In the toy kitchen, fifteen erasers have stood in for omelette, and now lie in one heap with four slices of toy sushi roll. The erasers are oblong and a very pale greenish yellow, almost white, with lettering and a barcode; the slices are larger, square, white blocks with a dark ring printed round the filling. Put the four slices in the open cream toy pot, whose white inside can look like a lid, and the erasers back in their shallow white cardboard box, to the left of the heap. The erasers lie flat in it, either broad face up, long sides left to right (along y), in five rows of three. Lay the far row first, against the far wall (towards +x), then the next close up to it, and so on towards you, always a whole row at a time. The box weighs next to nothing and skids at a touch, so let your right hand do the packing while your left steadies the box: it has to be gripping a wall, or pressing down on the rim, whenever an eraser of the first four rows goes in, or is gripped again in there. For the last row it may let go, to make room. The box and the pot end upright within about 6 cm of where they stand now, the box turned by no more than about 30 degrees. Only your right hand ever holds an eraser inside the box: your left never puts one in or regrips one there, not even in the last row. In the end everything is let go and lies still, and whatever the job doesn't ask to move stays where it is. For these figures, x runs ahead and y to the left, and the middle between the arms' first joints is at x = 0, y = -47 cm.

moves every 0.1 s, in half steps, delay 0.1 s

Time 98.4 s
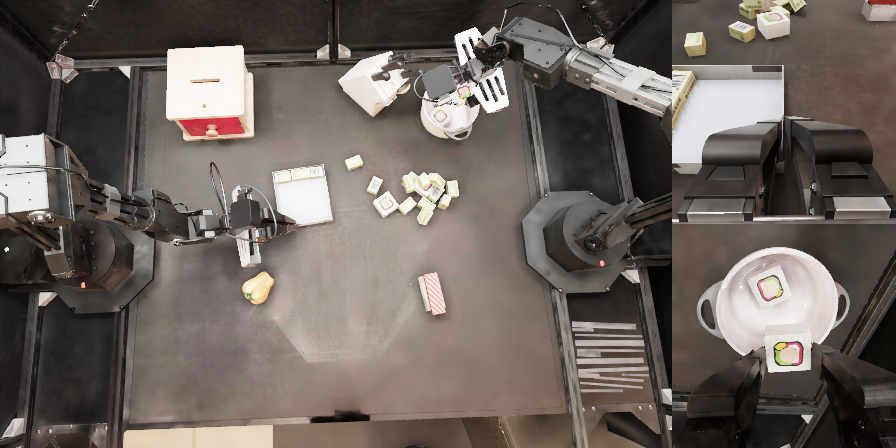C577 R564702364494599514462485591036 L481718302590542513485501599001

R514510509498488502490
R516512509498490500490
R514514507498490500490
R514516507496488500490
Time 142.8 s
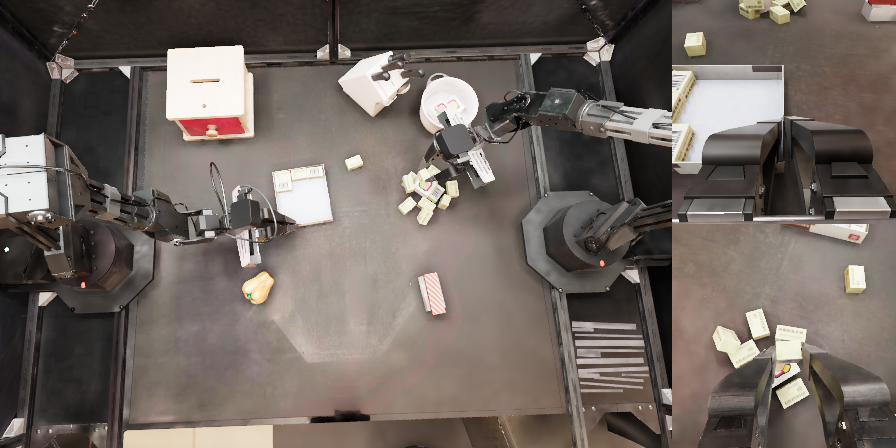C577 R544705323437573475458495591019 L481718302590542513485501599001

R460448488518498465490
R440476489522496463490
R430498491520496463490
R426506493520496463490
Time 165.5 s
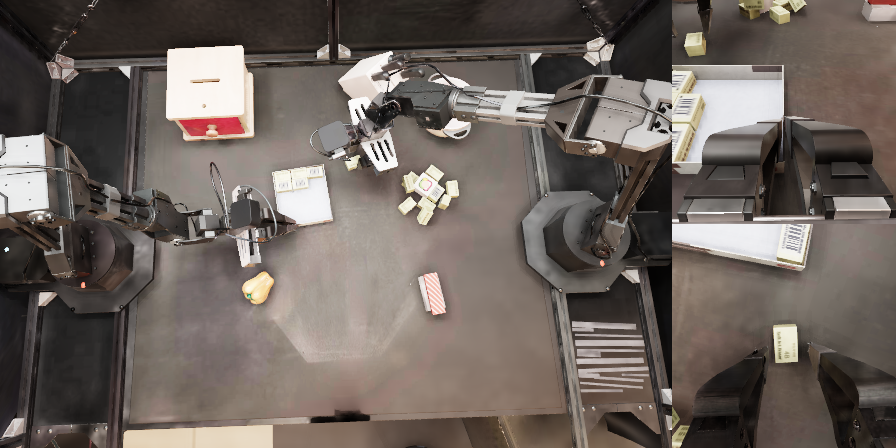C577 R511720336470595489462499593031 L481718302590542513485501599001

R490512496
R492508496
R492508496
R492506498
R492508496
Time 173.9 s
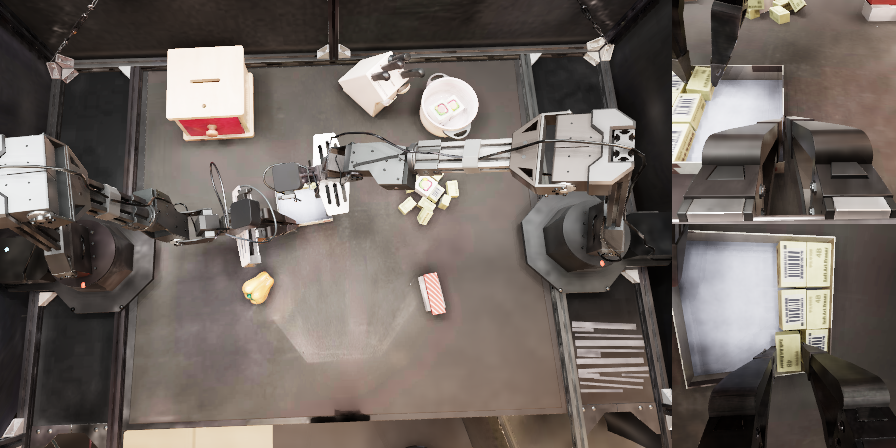C577 R491721324468594514482480596018 L481718302590542513485501599001

R496494506
R496496506
R496496504
R498496504
R498496504
R498496504
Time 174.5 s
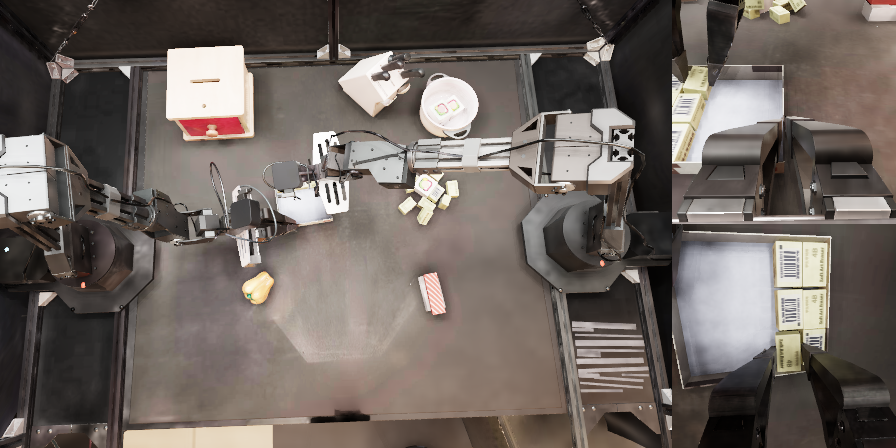C577 R491721325468594514483480596018 L481718302590542513485501599001

R498496500
hold
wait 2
R498500500500500502514
R498500500500500502508
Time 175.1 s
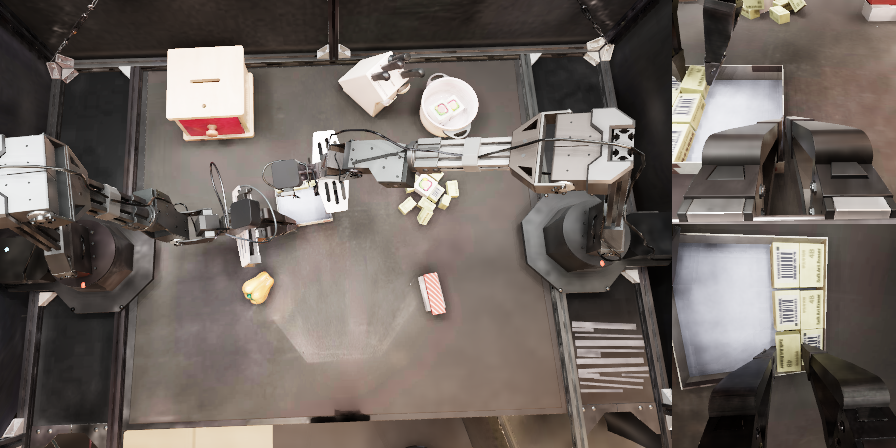C577 R491720325467594514483480596020 L481718302590542513485501599001

hold
hold
hold
hold
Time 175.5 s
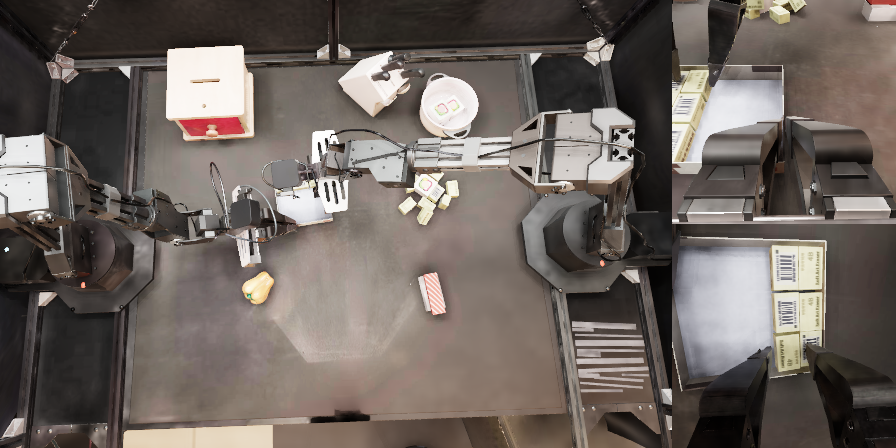C577 R490720325467593514483479596026 L481718302590542513485501599001

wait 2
R502486500502500502500
R502472500502500504500
R516458501502502504500
R528444503502502506500
R550442502497502512500
R564444503493500518500
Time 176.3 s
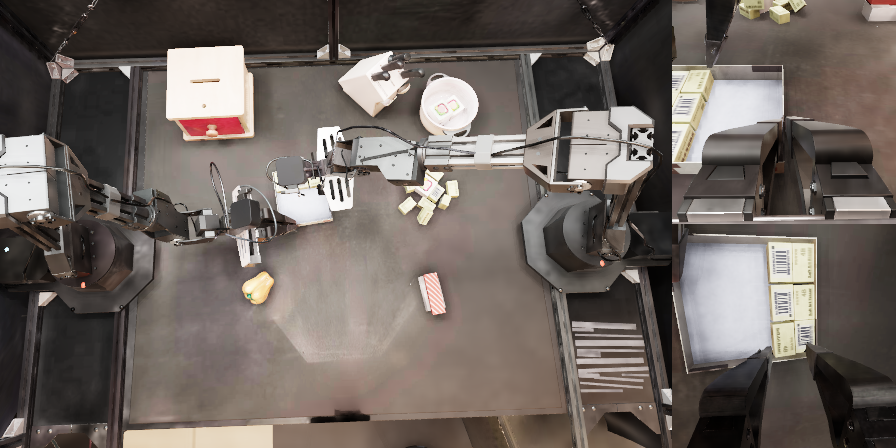C577 R493715325464592514484479596026 L481718302590542513485501599001

R558454503493500518500
R564466501493498518500
R574476497491498518500
R580478496489498520500
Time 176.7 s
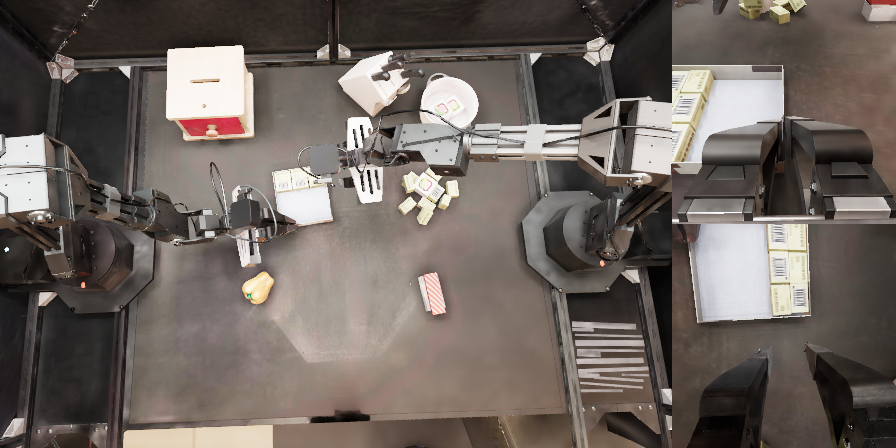C577 R504708325455589510484481597026 L481718302590542513485501599001

R554488498491502514500
R556494499491502514500
R568502493489498516500
R580500496489500518500
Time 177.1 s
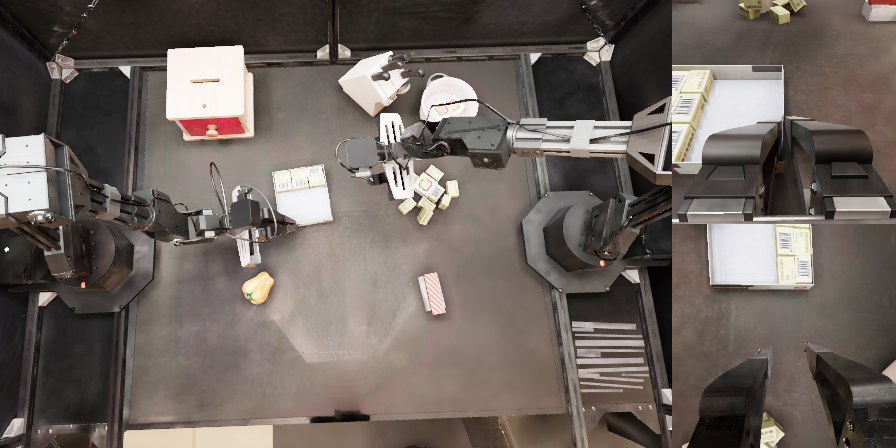C577 R515705325446584504482484597026 L481718302590542513485501599001

R558502501489506512500
R558504497487504511500
R568506493487500513500
R576506493485502515500
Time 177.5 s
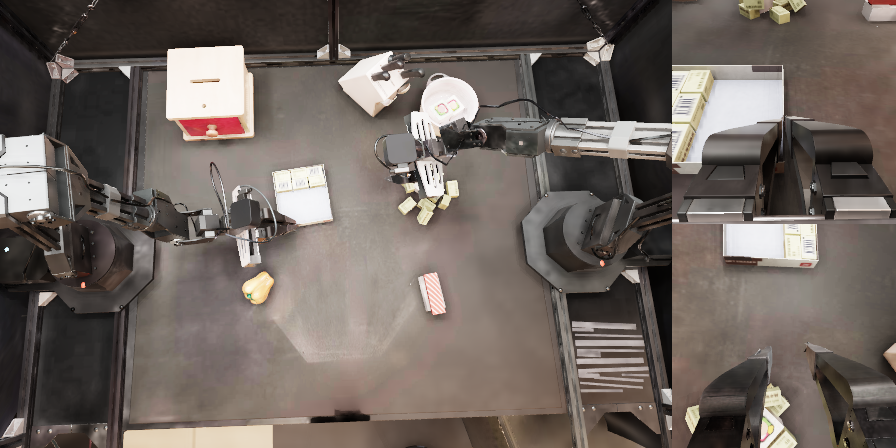C577 R526704325439579500482486597026 L481718302590542513485501599001

R560508495485504511500
R546518492486504509500
R538524490488500507500
R535526490490500508500
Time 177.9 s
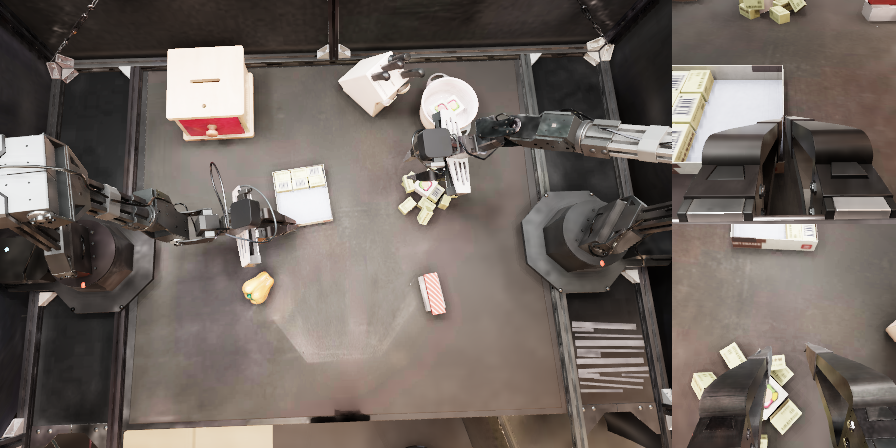C577 R536705326432573497483488598026 L481718302590542513485501599001

R529524489490502506500
R525522489490502506500
R521518489490500504500
R518518491490500504500
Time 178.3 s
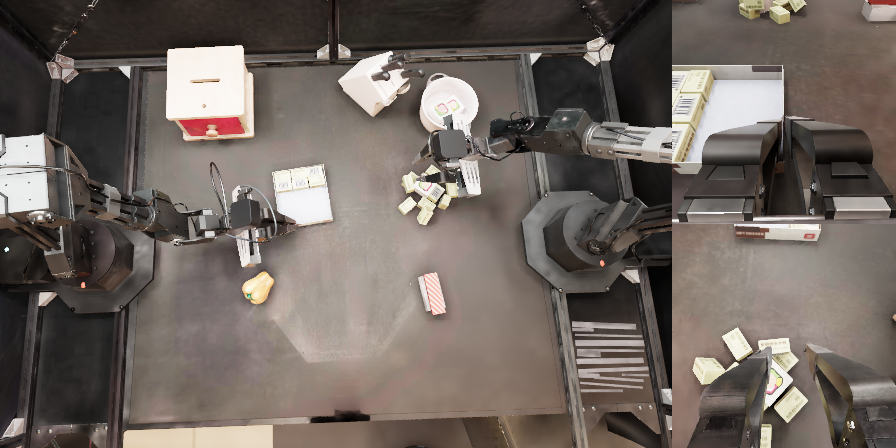C577 R540707326429570495484490598026 L481718302590542513485501599001

R519520489490498502500
R519522489492498502500
R517522489492500500500
R511520486490500500500
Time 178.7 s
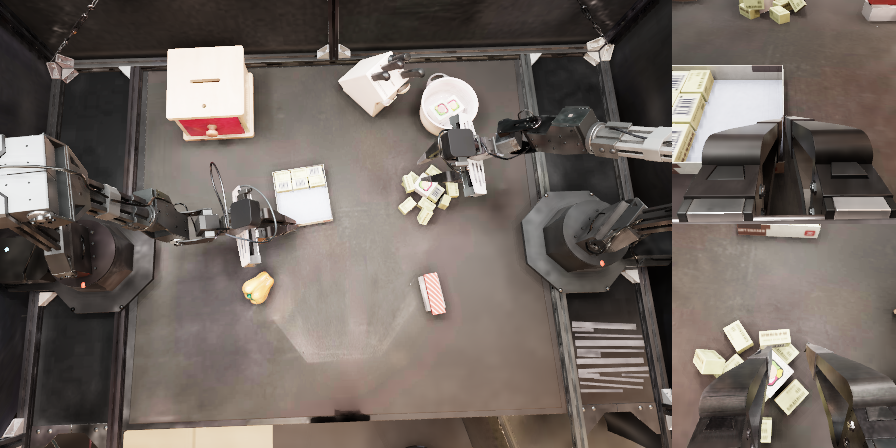C577 R543708326426568494483490598026 L481718302590542513485501599001

R507516486492500498500
R507516486492498498500
R507516488492498498500
R507514488492498498500
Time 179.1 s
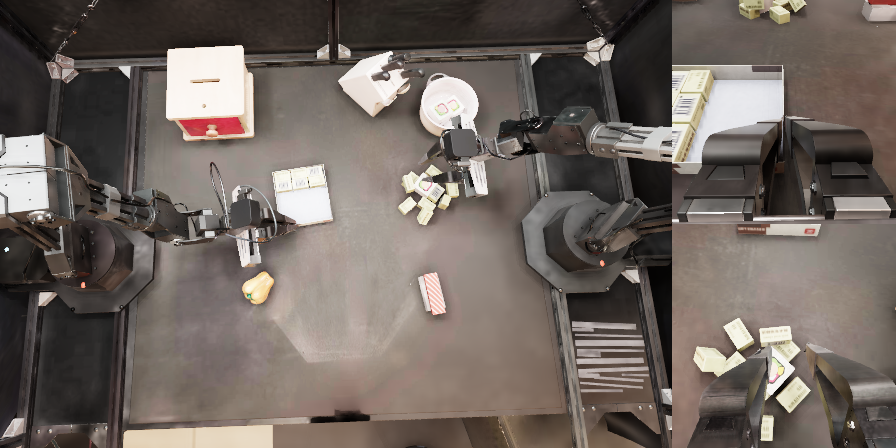C577 R543709326426567494484491598026 L481718302590542513485501599001

R502510490
R502506494
R500504494
hold
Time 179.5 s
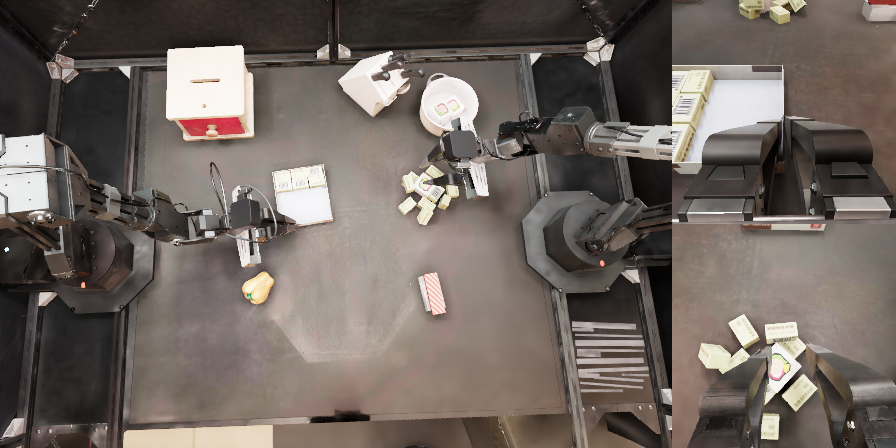C577 R544710325427568492483494598026 L481718302590542513485501599001

hold
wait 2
R486504495500496500518
R474506493500492498518
R462504492500488500510
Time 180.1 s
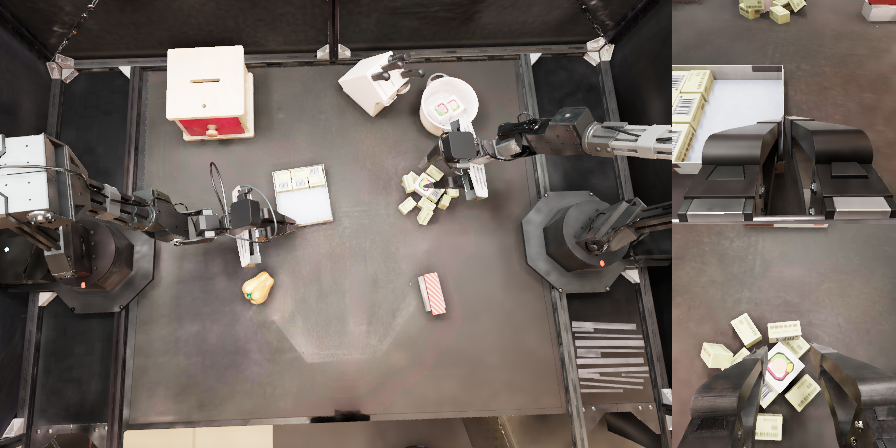C577 R543711324427568490482495598038 L481718302590542513485501599001

R458500496502490502500
R468496501502494502500
R480496503
R486498507502498500500
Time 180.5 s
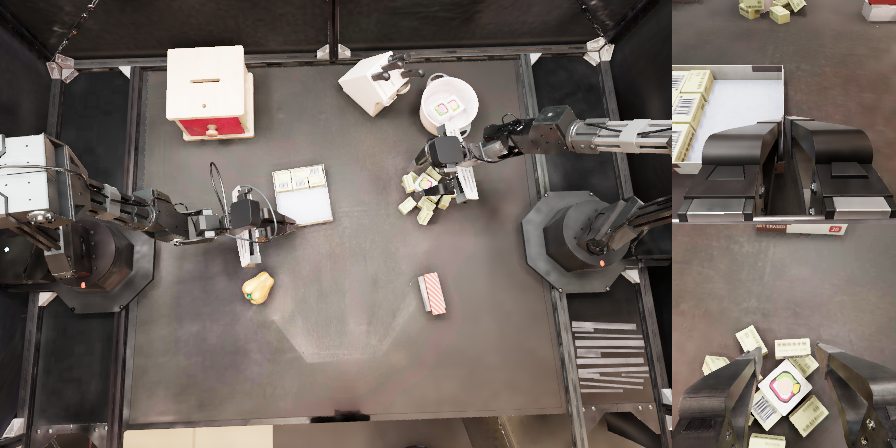C577 R539713322429569486477497597043 L481718302590542513485501599001

R488498509
R490498508502500500500
R492502508500500500500
R492506506498500500500
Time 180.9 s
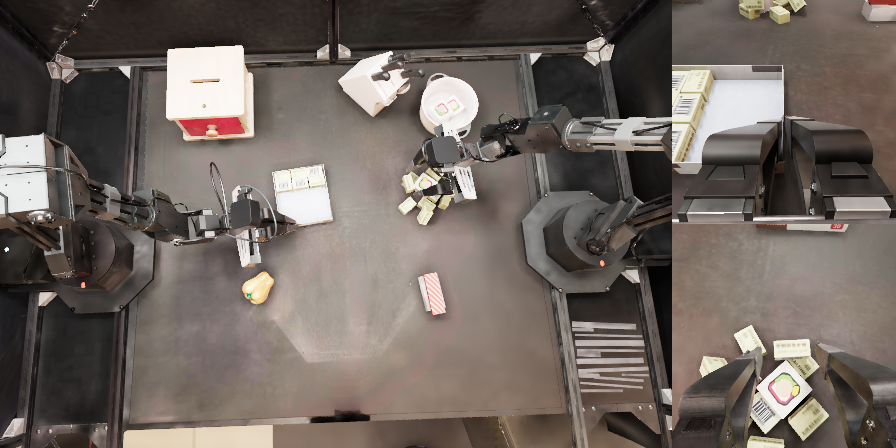C577 R539714322430570485477497597043 L481718302590542513485501599001

R490506506498500498500
R492508508
R492508510500500498500
R490502510
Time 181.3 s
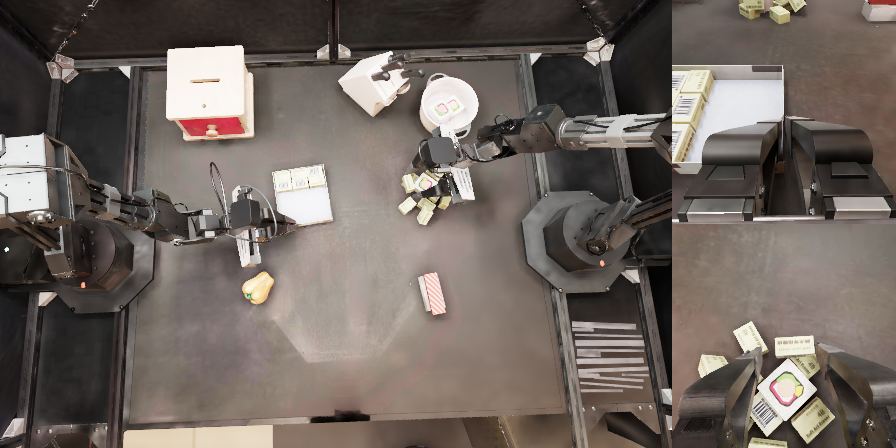C577 R539717321432571483477501597043 L481718302590542513485501599001

R490496510
R492492510
R492492508
R492492510
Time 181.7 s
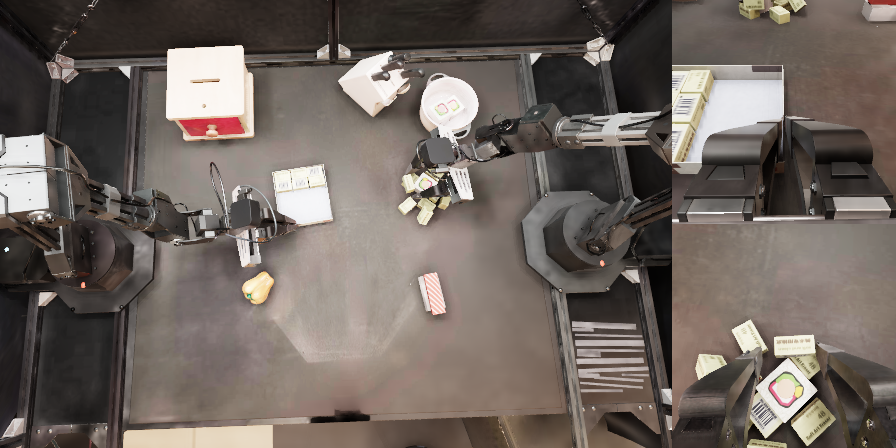C577 R539718322432571482476501597043 L481718302590542513485501599001

R492492508
R494492506
R494496504
R496496502
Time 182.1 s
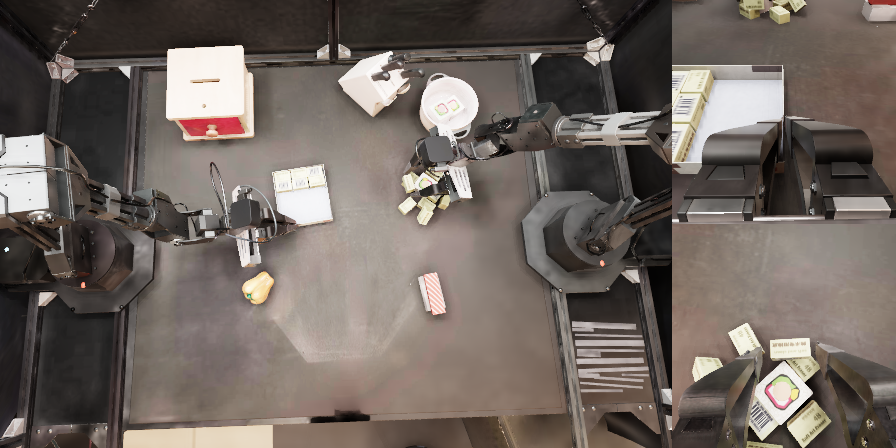C577 R538717322432571483477501597043 L481718302590542513485501599001

hold
hold
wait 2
R500498500500500502478
R500500498500500500478
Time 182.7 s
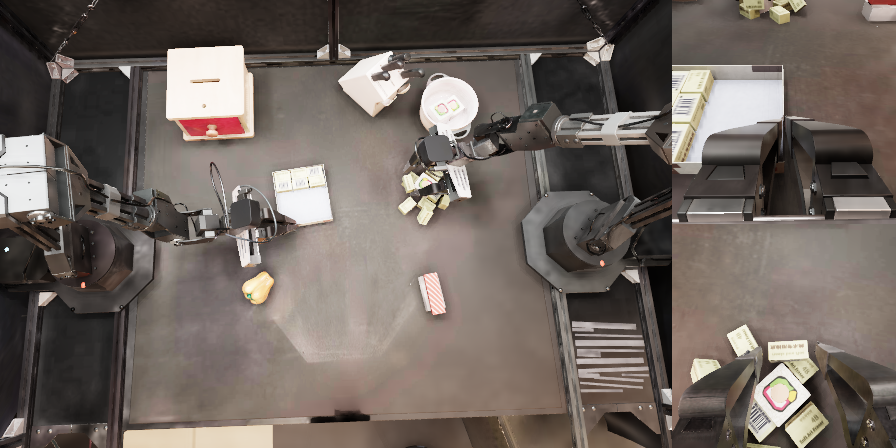C577 R538717323432571483477500597039 L481718302590542513485501599001

R500500500500500500487
R502500500500498500491
R502500500500500500491
R500500502500500500491
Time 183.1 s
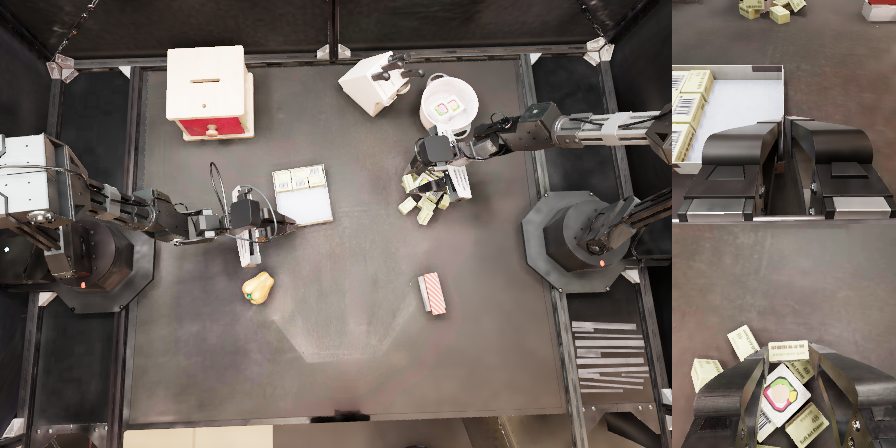C577 R538717322432571483476500597031 L481718302590542513485501599001

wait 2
R500474502506500506490
R500448500511500515490
R494448498512492499490
R488464491509484478490
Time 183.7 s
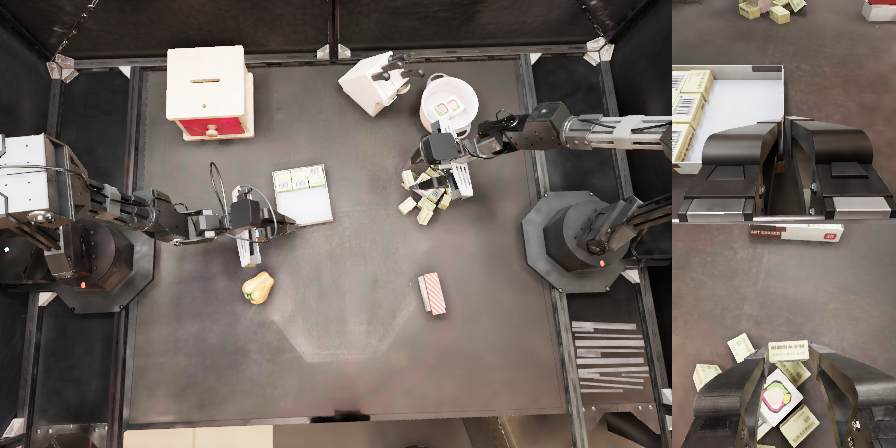C577 R537711323429569486476496597031 L481718302590542513485501599001

R480480491513474469490
R476486493517470469490
R476496495517470469490
R476506495517470469490
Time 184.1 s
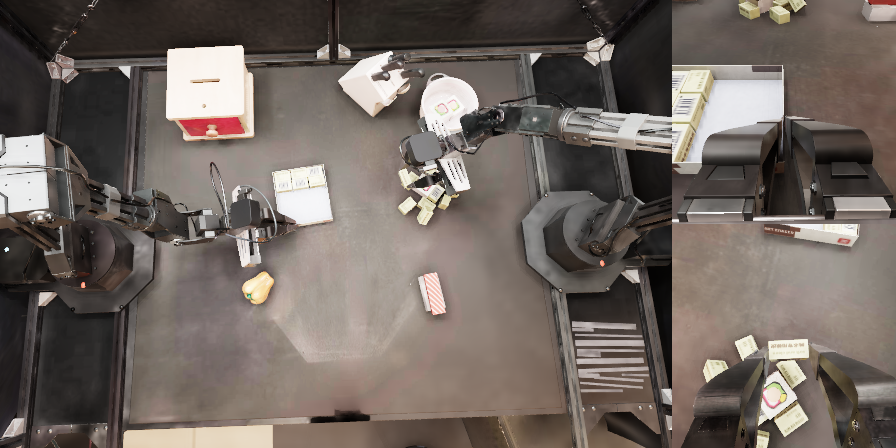C577 R534707322444581482464495593031 L481718302590542513485501599001

R476510495517470469490
R474510495517472469490
R474510497519472471490
R474510495519472473490
